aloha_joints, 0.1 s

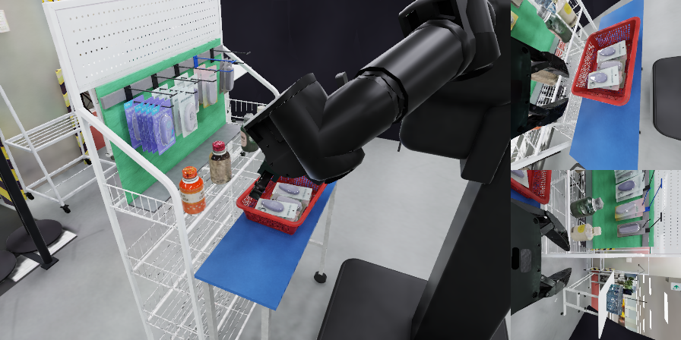R joints 38 -29 0 -116 -27 2 -12, 413 -327 87, 95 0 -30, 0 -100 0, 56. L joints -60 63 -105 -124 -64 2 -48, 383 143 39, 44 -23 -87, -3 96 -27, 54. Camera 50 872 618, 36 -76 -54, -91 -42 0
[-1.056, 1.096, -1.826, -2.172, -1.114, 0.028, -0.833, 0.60, 0.670, -0.504, -0.005, -2.022, -0.477, 0.031, -0.212, 0.63]

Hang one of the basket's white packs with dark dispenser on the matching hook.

[-1.031, 1.011, -1.743, -2.121, -1.063, -0.062, -0.932, 0.61, 0.670, -0.504, -0.005, -2.022, -0.476, 0.031, -0.212, 0.63]
